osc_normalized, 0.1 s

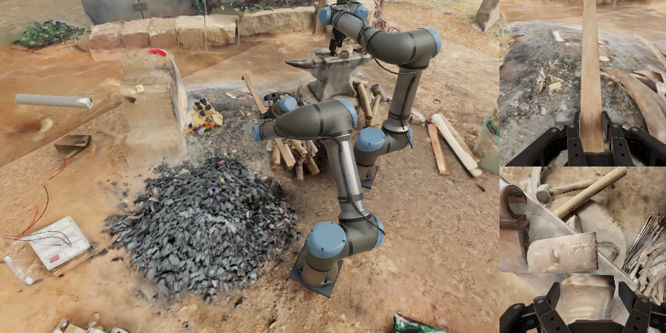R 345 -785 499, -1 -13 -99, 10 99 -13, 87. L 557 -377 247, 57 -44 -69, -61 -79 0, 36. Camera -45 898 1289, 34 -61 -71, -87 -49 0

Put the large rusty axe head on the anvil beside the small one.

[0.000, 0.000, 0.000, 0.000, 0.000, 0.000, -1.00, 0.006, -0.005, -0.015, 0.009, 0.008, 0.001, 1.00]
